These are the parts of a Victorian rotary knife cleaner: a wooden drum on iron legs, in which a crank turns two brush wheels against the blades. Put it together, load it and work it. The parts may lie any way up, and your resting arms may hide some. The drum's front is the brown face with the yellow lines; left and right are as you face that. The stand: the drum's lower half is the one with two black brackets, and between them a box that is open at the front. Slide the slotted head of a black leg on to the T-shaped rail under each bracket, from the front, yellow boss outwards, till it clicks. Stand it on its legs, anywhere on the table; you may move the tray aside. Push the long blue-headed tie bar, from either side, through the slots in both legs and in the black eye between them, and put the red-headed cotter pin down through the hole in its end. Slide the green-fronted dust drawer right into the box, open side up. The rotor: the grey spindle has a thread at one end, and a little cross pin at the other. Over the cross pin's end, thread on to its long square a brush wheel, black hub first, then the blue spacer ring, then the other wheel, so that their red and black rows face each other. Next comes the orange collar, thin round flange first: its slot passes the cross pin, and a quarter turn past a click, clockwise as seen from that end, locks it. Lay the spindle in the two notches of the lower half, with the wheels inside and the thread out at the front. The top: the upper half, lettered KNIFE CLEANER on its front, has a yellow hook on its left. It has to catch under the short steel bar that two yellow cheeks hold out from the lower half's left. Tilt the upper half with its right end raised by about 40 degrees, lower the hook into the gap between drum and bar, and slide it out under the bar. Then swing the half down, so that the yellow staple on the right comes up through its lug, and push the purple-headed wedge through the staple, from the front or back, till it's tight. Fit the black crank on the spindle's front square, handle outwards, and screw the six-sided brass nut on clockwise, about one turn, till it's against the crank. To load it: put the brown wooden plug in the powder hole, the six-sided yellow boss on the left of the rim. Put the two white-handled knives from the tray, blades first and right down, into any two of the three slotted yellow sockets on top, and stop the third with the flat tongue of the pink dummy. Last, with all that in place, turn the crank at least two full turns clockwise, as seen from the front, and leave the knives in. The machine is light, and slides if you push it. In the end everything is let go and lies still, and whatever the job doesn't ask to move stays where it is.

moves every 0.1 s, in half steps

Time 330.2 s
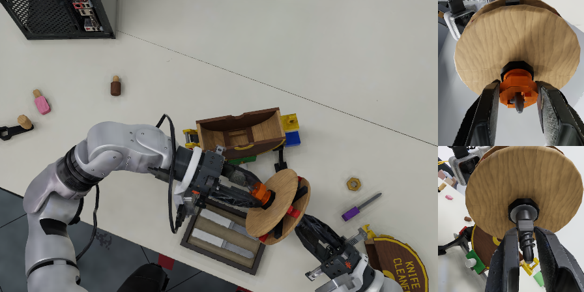C572 R530686281428476565559430540012e557689213 L517679288592521467519549585030e439683287

R496504500 L500500500500500500490
R496504500
R496504500
R497504499
R497504499 L500500496493498503490
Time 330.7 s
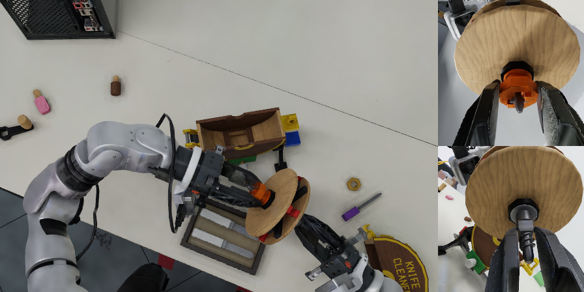C572 R530686281428476565559430540012e557689213 L517680288592521467519549585030e439683287

R497504499 L498500494483496507490
R497504499 L498500494485498506520
L500498494492500501520
L500498496497502499516
R505500502 L500498496
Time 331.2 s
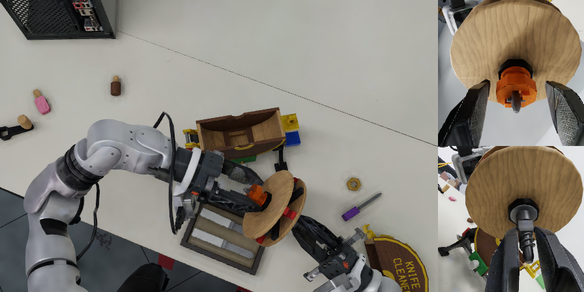C572 R529686280427476564558430541012e557689213 L517680288592522468516555582048e439683287

R505500502 L500498496
R505500502
R503500503
R503500501 L486496502
L471494507
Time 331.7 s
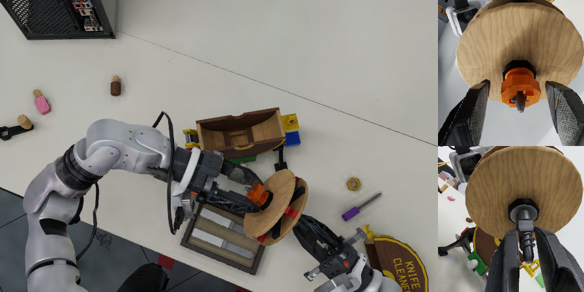C572 R529686281427476564559430540012e557689213 L516679288592521467516555582048e438683287

L462492513
L460492514
L461494516
L459494516
L475498512
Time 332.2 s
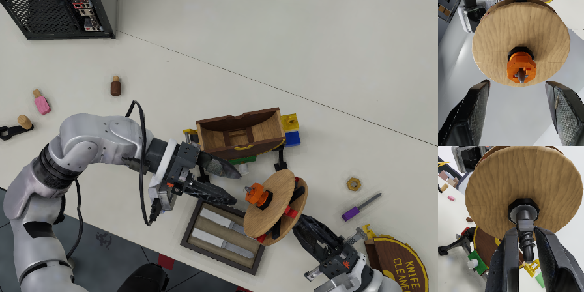C572 R529686281427477564558430541012e557689213 L508677290592520466517555581048e433681286

L488502507
L495504504
L497504503
L498504505
L498504505
L497504503
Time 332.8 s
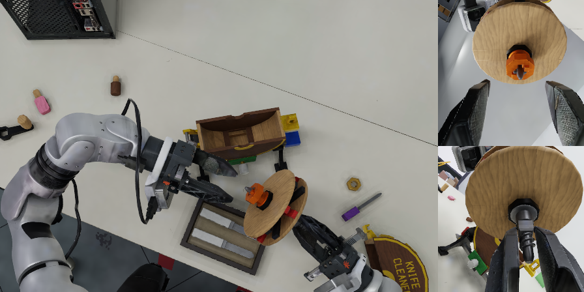C572 R529686281427477564558430541012e557689213 L507677291592521467517555582048e432680286

hold
hold
hold
hold
R490496519492512501490 L476520531510490503500
R480492536484524502490 L450540563517482504500
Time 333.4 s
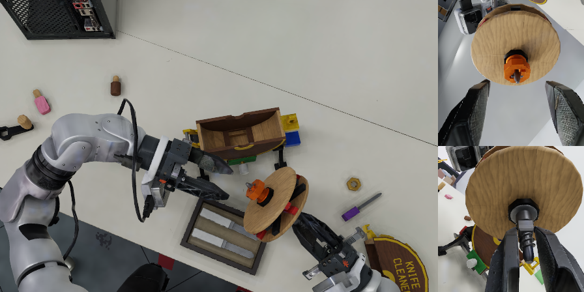C572 R529686282431478568561432540012e558688212 L504680294593523471513554583048e430680285

R470490549477532501490 L441546578523476504500
R467486552477534501490 L444540576525478503500
R469486551477534503490 L453532566522482502500e466482479
R470488549477534503490 L459528560520484501500e472478483
R470490549475534503490 L467528546513488501500
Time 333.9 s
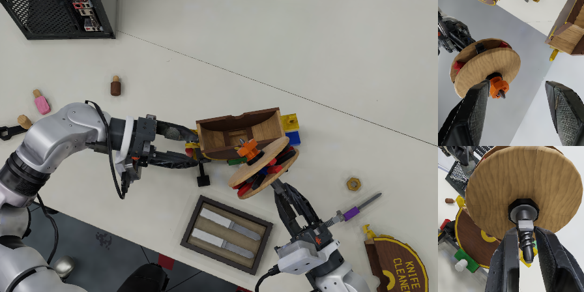C572 R523683294451491587571438533012e560682211 L492688309595529489498541591048e421678279

R471494546474534504490 L472526537509490501500
R473498545472534505490 L475520534509490501500
R472502544472534505490 L478516531509490501500
R474506543469534504490 L486510519507494501500e492480497
R476512542468534502490 L493504509e493472499
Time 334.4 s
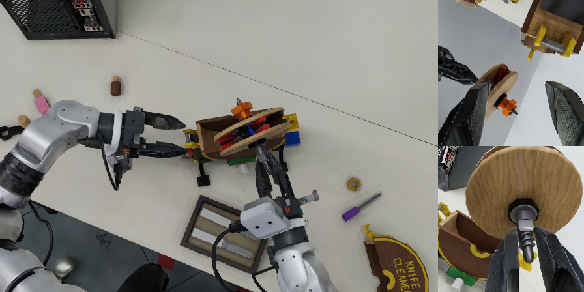C572 R517679305476505597582447523012e559683226 L488692315595530497492536593048e419677278

R479518543468534502490
R479520545468536500490
R489540537473530498490
R498554527481522497490 L499494503
R507560517492514497490 L499496503e498482501
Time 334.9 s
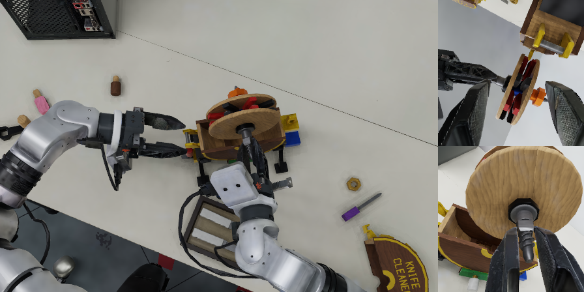C572 R512687312495525597586452517012e550686245 L488692315595530497492536593048e419675278

R500554511501506497490 Le498480501
R501540508506502498490
R495530509508500499490 L501504497
R497522508508500499490
R497518508508500499490
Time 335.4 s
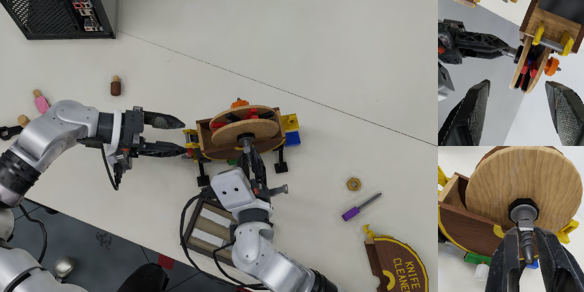C572 R513698312498526596587452515012e549691241 L488692315595530497491536593048e418673278

R494504507508498499490
R496492506507498497490
R496488506506498500490
R496488506
R494486507506498500490
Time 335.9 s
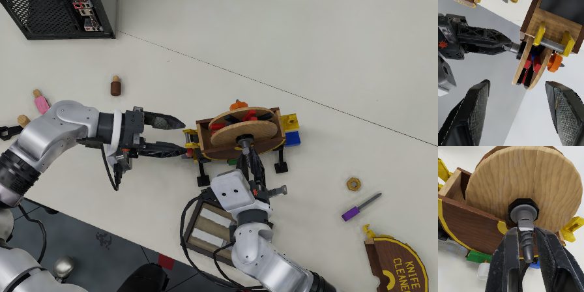C572 R513700312497526597586452515012e549692241 L488692315595530497492536593048e418673278

R496488506506500498490
R495488504
R494492502
R498496501
hold
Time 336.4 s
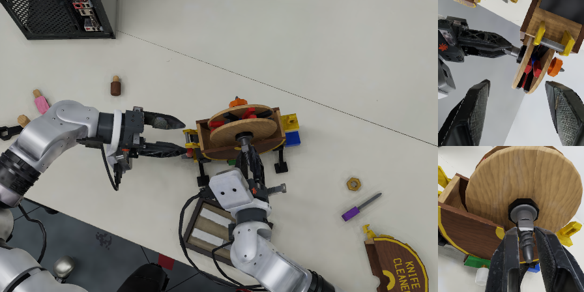C572 R513698313498524597586451514012e549692241 L488692315595530497492536593048e418673278

hold
hold
R498504501501498502490
R498510501501496504490
R498514501
R504518500
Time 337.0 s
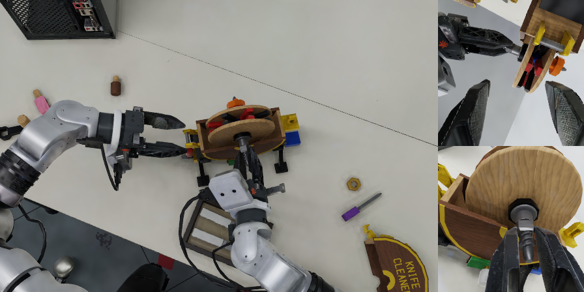C572 R512700313496523597586452515012e549692240 L488692315595530497492536593048e418673278

R503516501
R503516501
R504516499
R502518499
R502518499
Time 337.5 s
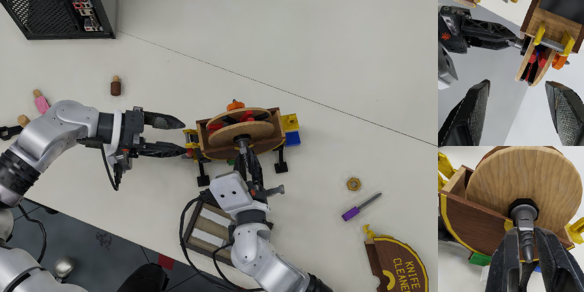C572 R512702313496523597586452515012e549693239 L488692315595530497492536593048e418673278

R502518499
R499512498
R499508498
R499508498
R499508498
